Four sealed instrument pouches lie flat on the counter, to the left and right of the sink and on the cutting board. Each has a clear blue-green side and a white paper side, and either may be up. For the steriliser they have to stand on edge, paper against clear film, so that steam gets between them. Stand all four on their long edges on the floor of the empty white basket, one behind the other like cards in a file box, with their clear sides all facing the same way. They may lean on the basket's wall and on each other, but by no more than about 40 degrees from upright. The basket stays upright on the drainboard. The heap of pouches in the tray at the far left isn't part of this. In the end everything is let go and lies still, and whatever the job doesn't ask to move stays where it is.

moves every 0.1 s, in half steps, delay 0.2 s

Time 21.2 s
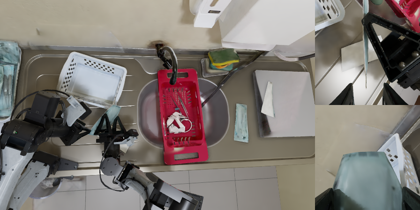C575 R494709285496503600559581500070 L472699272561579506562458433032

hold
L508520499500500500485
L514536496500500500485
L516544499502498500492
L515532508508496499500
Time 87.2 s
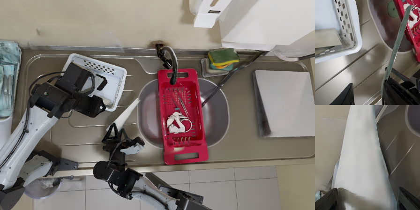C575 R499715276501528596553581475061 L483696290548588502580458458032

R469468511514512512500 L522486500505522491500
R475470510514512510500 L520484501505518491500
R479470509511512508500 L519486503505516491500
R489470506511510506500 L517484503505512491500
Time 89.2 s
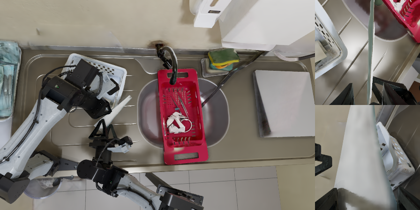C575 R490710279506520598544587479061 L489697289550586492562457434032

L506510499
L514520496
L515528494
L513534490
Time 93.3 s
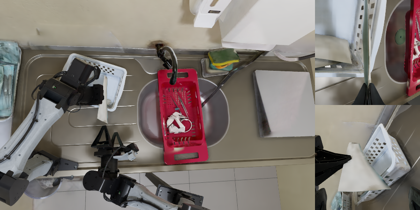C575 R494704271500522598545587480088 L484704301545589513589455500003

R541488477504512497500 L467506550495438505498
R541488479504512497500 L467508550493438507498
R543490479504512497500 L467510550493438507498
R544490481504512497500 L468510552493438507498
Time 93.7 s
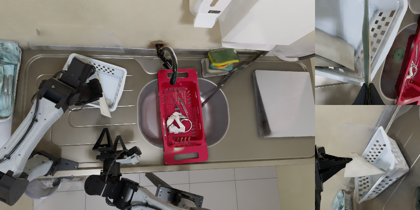C575 R496702268500522598545587480097 L481705305539590520586457528003

R541490479504512497500 L468506554495438507498
R541490479504512497500 L468502556495438507498
R541490479506512497500 L469502558497438507498
R544490481506512497500 L468504556495438507498
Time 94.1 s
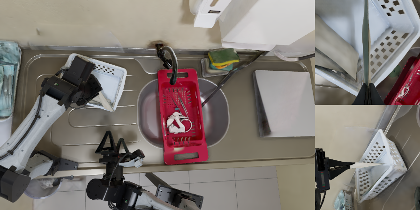C575 R499700266501522597544587480097 L479707308531592523575462554003

R544490481506512497500 L466506552495438509498
R542490481505512495500 L465504550495440509498
R540490482505510495500 L466504544495446509498
R538492486505510495500 L467504538495452509498
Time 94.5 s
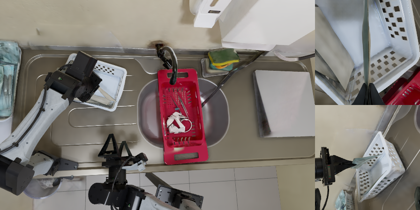C575 R501697263501522597544587480097 L477709314522594526555466576003

R537492488506512497500 L467506532495458509498
R537494488506512497500 L467506532495460509498
R534494486506512497500 L466508530493462509497
R533490489508510497500 L468506529495468509497
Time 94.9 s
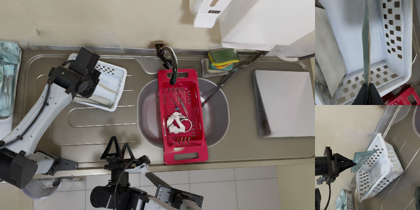C575 R503696261501523597544587479097 L476710317517595527540468586003

R529490493508510499500 L471504523498478511497
R526492496508512499500 L474500516500486510498
R524496496508512497500 L478498514500490510497
R524498496508510497500 L480498515499494508497
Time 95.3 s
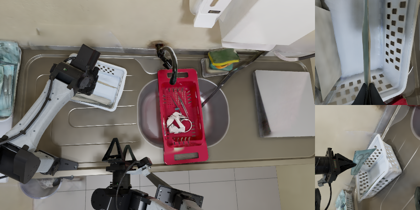C575 R504696260501523597544587479097 L474711319513596526529471591003

R522496499508510497500 L480500515499496508498
R518498499506508497500 L482502511499498508498
R514498500504506499500 L486502504499498506498
R510500498 L494500501
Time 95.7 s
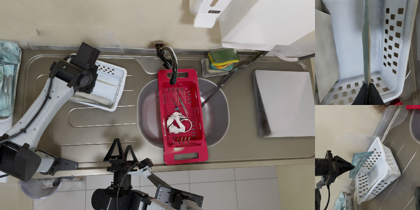C575 R506695260503522598545587479097 L473710321511596527526471592003

R506500499
hold
hold
hold
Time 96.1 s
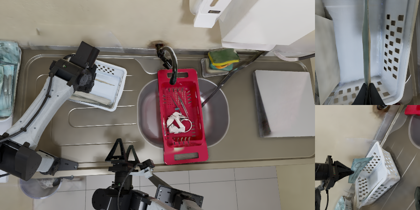C575 R507695260506520598544587480097 L471710321508596526526472593003

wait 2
L496528490
L493556481
L487582472
L490560477
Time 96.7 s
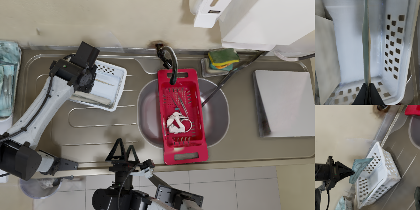C575 R507695260506520598544587480097 L471713321508596526527473593003

L498540490511500494498
L502530498515498494498
L499534494513498494498
L499532492509498494498
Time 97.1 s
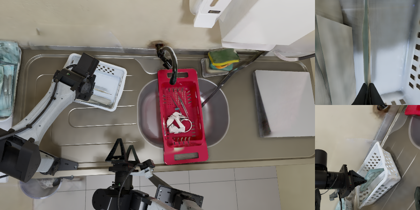C575 R507695260506520598544587480097 L469725316506597522527477594003

L501524496509498494498
L502516498509498494498
L502512498509498494498
L501510496508498497498
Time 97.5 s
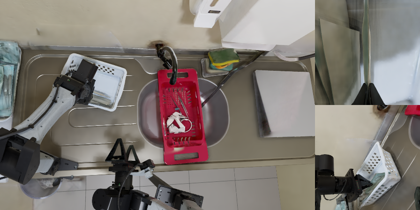C575 R507695260506520598544587480097 L468732314506597523527476593003

L502504498508498497498
L501500492508498497498
L497502484506498497497
L497502480
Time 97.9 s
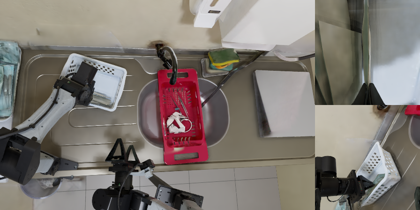C575 R507695260505520598544587480097 L468734313507597524527475593003

L499502484
L500502486
L500502488
L498502488
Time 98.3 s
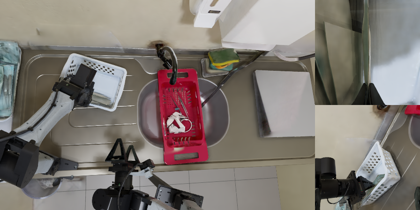C575 R507695260505520598544587480097 L468734313508596526526473593003

L498502488
L498502488
L498502488
L499500492
L501500494
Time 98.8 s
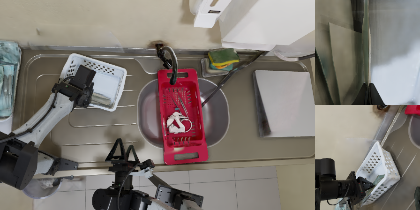C575 R507695260505520598544587480097 L467734312508596527526472592003

L501500496
L501500496
hold
hold
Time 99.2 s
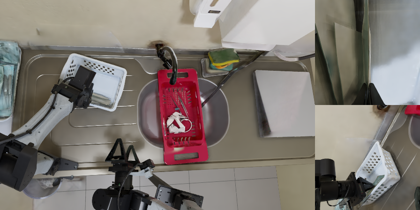C575 R507695260505520598544587480097 L467734312508596528525471593003

hold
hold
L500500498498502500514
L500500498498502500505
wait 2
L503500504
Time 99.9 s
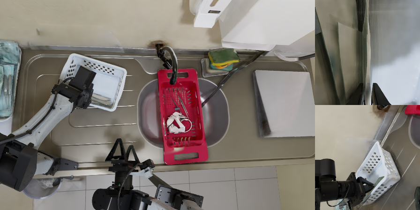C575 R507695260505520598544587480097 L467734311507596527525472593008

L503500504
L503500504
L501470494
L497440482
L494412475
L493398471
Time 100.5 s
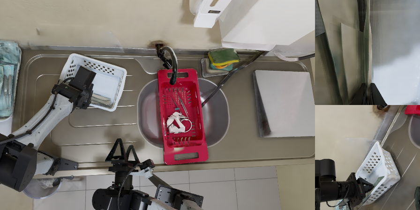C575 R507695260505520598544587480097 L466732310507596526525473593006

L498400488
L500408502
L504412515494498503539
L503418520492498503539
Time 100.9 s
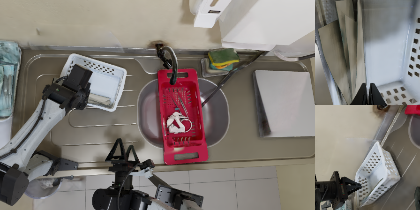C575 R507695260505520598544587480097 L467717309509595530526469592006

L500454510490498504521
L496486499490498504500
L493508491490498504500
L495510495492498503500
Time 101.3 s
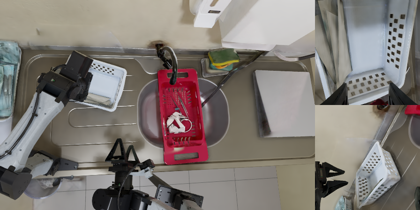C575 R507695260505520598544587480097 L468703312510595530526468591044

L498508500
L499506504
L499504506
L501500506
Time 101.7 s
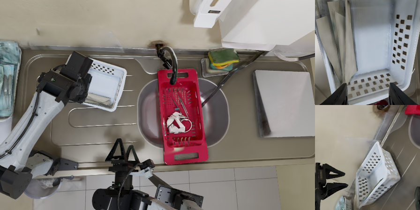C575 R507695260505520598544587480097 L468704311508596527526472592044

L501496506
L499494506
L499496504
hold
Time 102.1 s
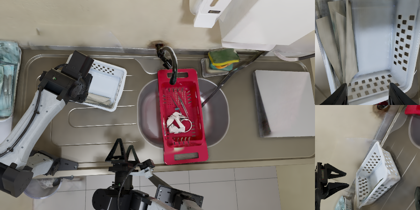C575 R507695260505520598544587480097 L468705311508596526526473593044

hold
hold
hold
hold
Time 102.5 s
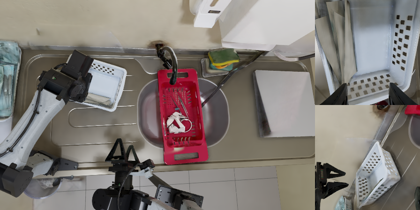C575 R507695260505520598544587480097 L468704312508596527526472592044

hold
hold
hold
hold
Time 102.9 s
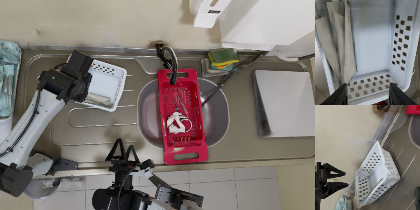C575 R507695260505520598544587480097 L468704312508596527526472593044

hold
hold
hold
hold
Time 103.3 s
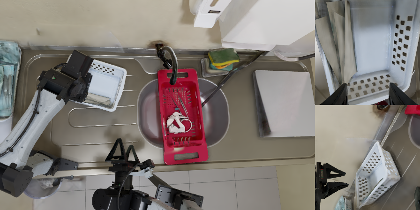C575 R507695260505520598544587480097 L468704312508596527526472593044

done
